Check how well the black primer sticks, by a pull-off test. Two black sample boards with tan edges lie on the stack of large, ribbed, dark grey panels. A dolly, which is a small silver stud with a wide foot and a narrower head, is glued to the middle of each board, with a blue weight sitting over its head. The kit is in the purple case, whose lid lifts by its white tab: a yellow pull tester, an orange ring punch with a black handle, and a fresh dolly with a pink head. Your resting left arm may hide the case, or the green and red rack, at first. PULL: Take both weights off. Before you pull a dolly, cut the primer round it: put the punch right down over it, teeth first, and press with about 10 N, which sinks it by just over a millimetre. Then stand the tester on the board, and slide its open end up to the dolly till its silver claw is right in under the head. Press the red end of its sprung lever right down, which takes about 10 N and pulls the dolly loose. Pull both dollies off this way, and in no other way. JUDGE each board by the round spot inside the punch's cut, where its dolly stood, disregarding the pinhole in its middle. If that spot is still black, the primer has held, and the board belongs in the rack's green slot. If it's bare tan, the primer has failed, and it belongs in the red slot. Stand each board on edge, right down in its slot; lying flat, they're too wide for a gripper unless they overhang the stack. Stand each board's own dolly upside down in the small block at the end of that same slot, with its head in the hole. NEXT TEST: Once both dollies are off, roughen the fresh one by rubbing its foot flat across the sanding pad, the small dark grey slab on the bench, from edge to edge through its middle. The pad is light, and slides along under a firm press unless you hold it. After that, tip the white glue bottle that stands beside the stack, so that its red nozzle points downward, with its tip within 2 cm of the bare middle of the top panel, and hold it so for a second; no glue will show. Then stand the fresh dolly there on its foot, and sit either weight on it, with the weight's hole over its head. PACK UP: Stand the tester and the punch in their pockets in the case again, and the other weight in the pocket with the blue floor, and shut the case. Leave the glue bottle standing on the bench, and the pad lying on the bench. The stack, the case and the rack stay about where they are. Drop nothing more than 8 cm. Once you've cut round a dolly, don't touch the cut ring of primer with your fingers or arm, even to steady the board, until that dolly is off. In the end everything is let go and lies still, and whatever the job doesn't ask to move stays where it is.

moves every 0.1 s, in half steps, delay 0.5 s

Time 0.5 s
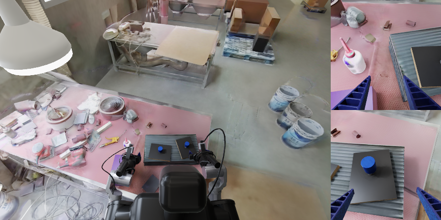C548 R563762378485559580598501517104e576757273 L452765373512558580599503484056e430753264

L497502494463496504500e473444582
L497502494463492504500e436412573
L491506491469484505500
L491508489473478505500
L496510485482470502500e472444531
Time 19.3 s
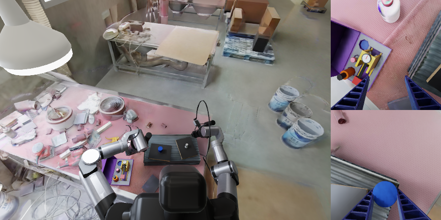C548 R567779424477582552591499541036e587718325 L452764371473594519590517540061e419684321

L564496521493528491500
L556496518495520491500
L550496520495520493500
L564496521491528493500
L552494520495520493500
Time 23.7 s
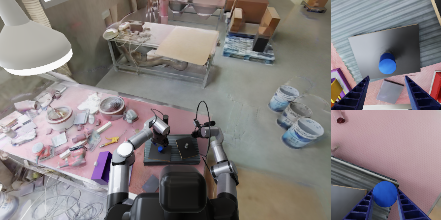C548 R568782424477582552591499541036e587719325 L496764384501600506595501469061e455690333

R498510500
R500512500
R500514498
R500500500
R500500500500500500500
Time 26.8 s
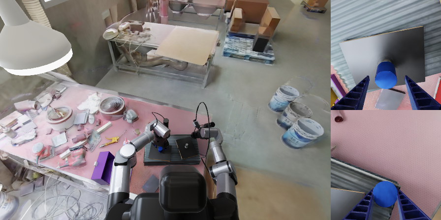C548 R567784425477581553591499541036e585719325 L497774385501600506595501469061e457695333

L496504498
L498504498
L498502498
hold
hold
hold
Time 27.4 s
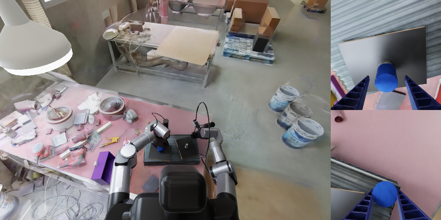C548 R567784425477581553591499541036e586719325 L497775385501600506595501469061e457696333

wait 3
R500500500500500500526 L498502498500500500460
R500500500500500500526 L498502500500500500460
R498498502500500500517 L500500500500502500474
L502500500500500500487
R498496502 L502500500500500500487
R496496502 L502500500500500500487
R496496502
R498496502 L502490500
L502478500
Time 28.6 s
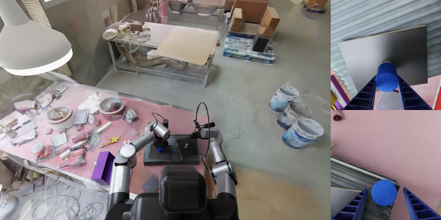C548 R568785425477582553591499541061e586719325 L496776384501600506595501469036e457696333

L502462502
L502452502
R501484494 L476456497502492498490
R503470488 L451464493502484498490
R505474490 L455478491500488500490
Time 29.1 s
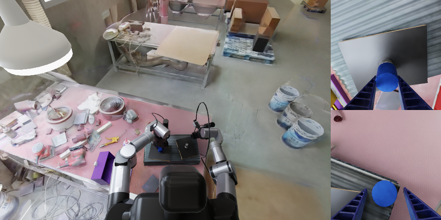C548 R567785425477582553591499541061e586719325 L496774384500600505595502469036e455695333

R506470487 L457492487498488500490
R509458477 L443498486500482500490
R511450477 L431500486500478500490
R504470486 L463498492500488500490
R505476470502494502500 L463498492500488500490
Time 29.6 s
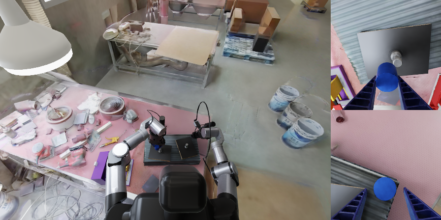C548 R568781423477582553591499541061e589720323 L488765383500600506597501478036e446690332

R510474447502492502500 L445500488500482498490
R516468441504494500500 L429502488500478498490e440508475
R504480462 L463500492500488500490e467510486
R506482460502494502500 L463504492500488500490
R510478445502492502500 L447506490500482498490
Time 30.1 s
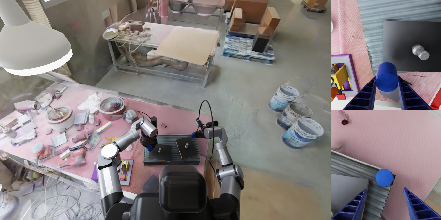C548 R570772417476582552590500543061e596721319 L475765380499600506600502493036e434689329

R517474437504492500500 L429510486500478500490
R506484460502494502500 L463504492502488500490
R508484461502494502500 L463508492500488500490
R510476445502492502500 L447512490500482498490
R515474435502492500500 L429516488500478500490
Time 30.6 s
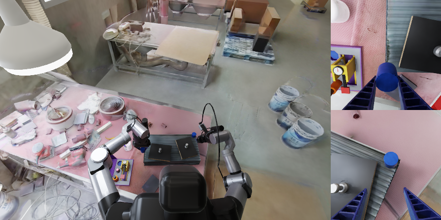C548 R574766403472580553588499547061e606725309 L459766377498600505599502510036e423690324

R508484461502494500500e513510469 L462510494500486500490
R510484461502494500500e512510467 L464512494500486498490
R510478445504492502500 L447518490502482498490
R515474435504492500500 L429522486500478500490
R510484461 L462514494500488500490
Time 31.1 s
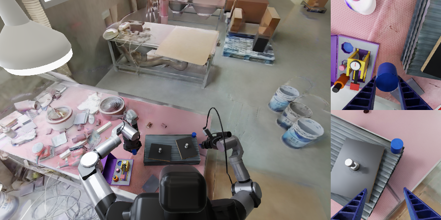C548 R577761389468579552585500553061e615726298 L445769374497600505596502526036e414690318

R510484461502494500500 L460514494500486500490
R510478443502492502500 L447518492502480500490
R517474437504492502500 L431524488500476502490e477516473
R510484461 L458514493500486500490e488516485
R505496489 L468526495500488498490
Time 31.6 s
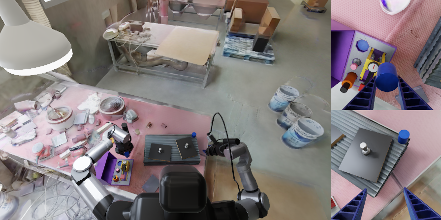C548 R580756378465578552582499558061e620727288 L433773372496600504592502540036e407691312

Re508488497 L464544496502488498490
Re508486497 L457550491500486500490
L474528495500492502490
L492526501
L504534504
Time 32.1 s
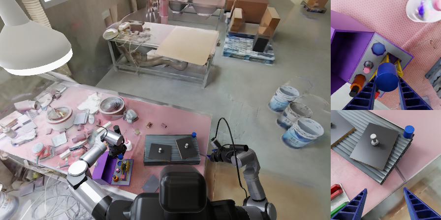C548 R582752367461577551579499562061e623726279 L421779370496600504585501553036e404694308

L500534500
L500526502
L498522502
L500518502
L500514502
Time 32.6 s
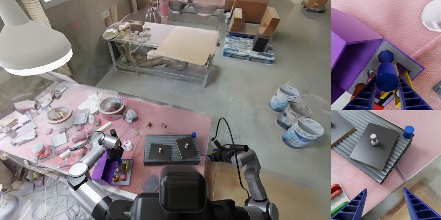C548 R582752367461577551579499562061e624725279 L416789369495600504582502558036e403697307

L500512502
L498512502
L500512502
L500510502
L500506502
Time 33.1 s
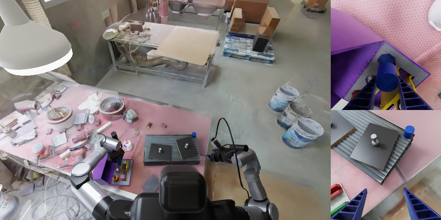C548 R582752367461577551579499562061e624725279 L416794369495600504582501558036e404701308

hold
hold
hold
hold
hold
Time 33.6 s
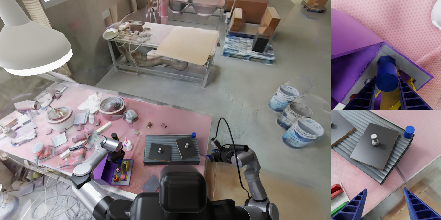C548 R582752367461577551579499562061e624725279 L416797368495600504582502558036e405702308

hold
L500504502
L500510502
L500512500
L498512498
L498514498
L498510498
L500508500
L500510500
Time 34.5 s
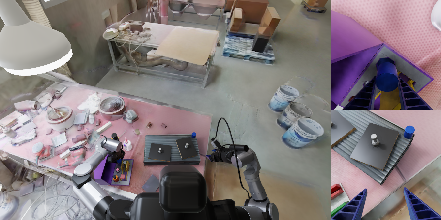C548 R582752367461577551579499562061e624725279 L416799369495600504582501558036e405703309

L500512500
L498512498
L498514500
L500516500
L500512500
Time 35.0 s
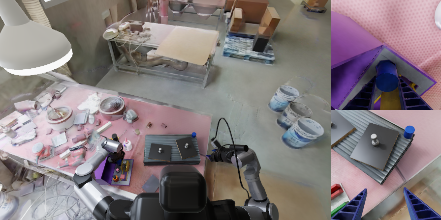C548 R582752367461577551579499562061e624725279 L416801369495600504582501558036e406704309

L500504500
hold
hold
hold
L500500500500500500514
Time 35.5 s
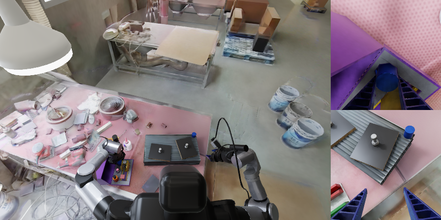C548 R582752367461577551579499562061e624725279 L416804369495600504582501558036e407706309

L500500500500500500507
hold
hold
hold
hold
hold
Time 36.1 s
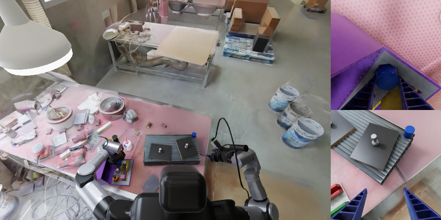C548 R582752367461577551579499562061e624725279 L416805369495600504582501558044e407706309

L500482500
L502464500
L504436502
L504418500
L503424488504490504500
L507438473507478509500
L510460461507476513500
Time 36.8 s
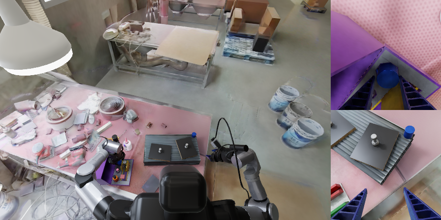C548 R582752367461577551579499562061e624725279 L415801369495600504582502558043e406704308

L509476457508474515500
L511486453508472515500
L509488451506472515500
L507494451506472515500
L505496452506472517500e495510491
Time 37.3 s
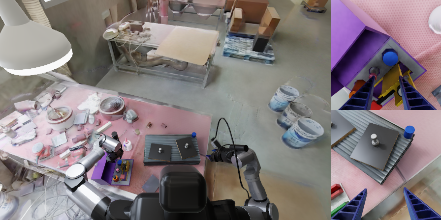C548 R582752367461577551579499562061e624725279 L416784364488599507571504570043e400694304

L507502451506472517500e498516496
L511504453509472513500
L509508455507474513500
L506510460505478513500
L507508469503484510500
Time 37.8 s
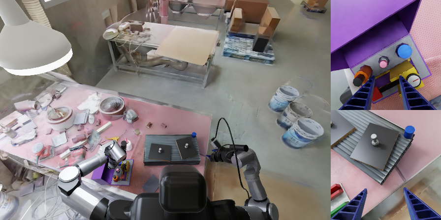C548 R582752367461577551579499562061e624725279 L417781353470595509547506588043e397691300

L504504482502492504500
L502504486502494502500
L500506484504490504500
L502508482501490506500
L502506482501492506500
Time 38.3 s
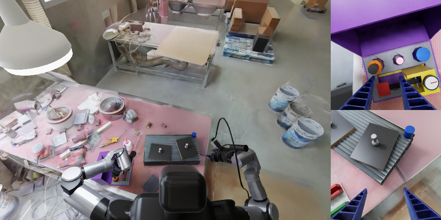C548 R582752367461577551579499562061e624725279 L418783343457590507524504597043e398694301

L502506484502492504500
L502506482502492504500e507496511
L501504488502494504500e507492513
L502500496
hold
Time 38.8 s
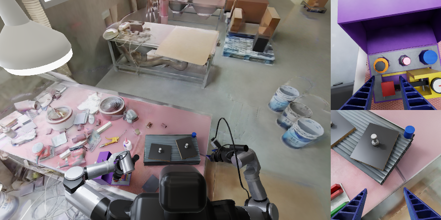C548 R582752367461577551579499562061e624725279 L419784340453588506516502599043e399696302

hold
hold
L498504500
L494510499
L494510499
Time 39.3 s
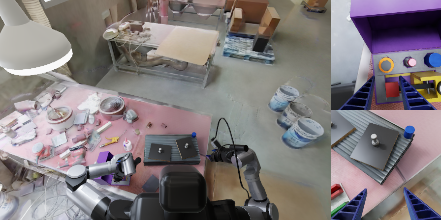C548 R582752367461577551579499562061e624725279 L419785338451587505511501599043e400696303

L492512497
L492514499
L492512499
L492512499e502492504
L492512499e502492504
L492508501
L492510503
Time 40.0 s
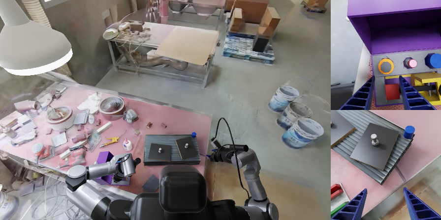C548 R582752367461577551579499562061e624725279 L418787338451587505511501599043e400697303

L490512501
L492510499
L492512499
L492514499
L494512497
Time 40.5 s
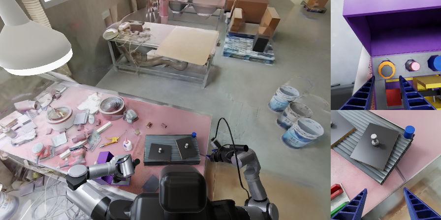C548 R582752367461577551579499562061e624725279 L416790338451587505512501599043e400697303

L494510499
L492512499
L492512499
L496508500
hold
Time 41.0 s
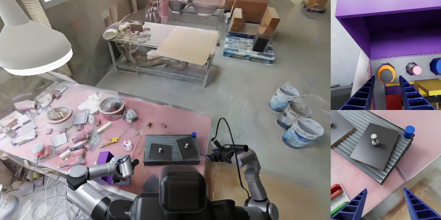C548 R582752367461577551579499562061e624725279 L415792338451587505511501599043e400697303

hold
hold
L498502498498500500466
L498500498498500500466
L500500500500500500480
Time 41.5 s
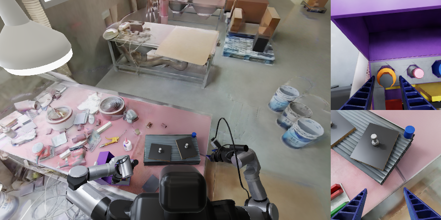C548 R582752367461577551579499562061e624725279 L414794338451587505511501599043e400698303

L500500500500500500489
L500500500500500500489
L500500500500500500489
L500490500
L500482500
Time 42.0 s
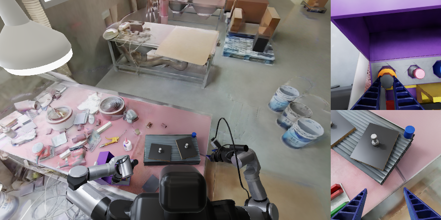C548 R582752367461577551579499562061e624725279 L414794338451587504512502599020e400698303

L500470502
L500464502
L502438504502504500490
L502416504502508500490
L507400509502522500490
L509394509502534500490
L517400512502536500490
